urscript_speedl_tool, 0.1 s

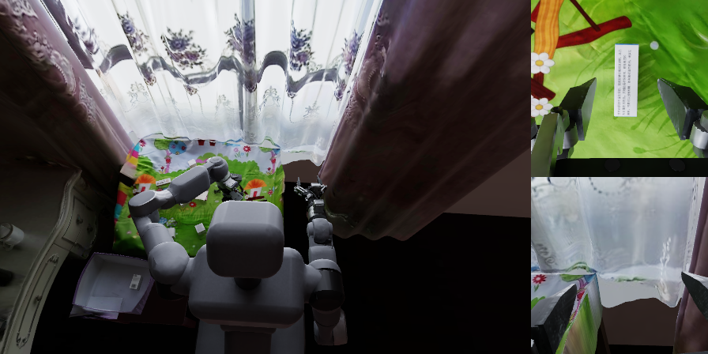R 228 1233 707, -6 25 97, 100 -2 7, 88. L -111 1420 628, 25 94 -23, -67 0 -74, 54. Camera 1621, 2 87 50, 100 -2 0

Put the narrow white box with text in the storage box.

speedl(in_tool([0.000, 0.000, 0.000, 0.00, 0.00, 0.00]), a=5) # right
rq_move(0) # right
speedl(in_tool([0.001, 0.002, 0.006, 0.00, 0.00, 0.00]), a=5) # left
rq_move(100) # left
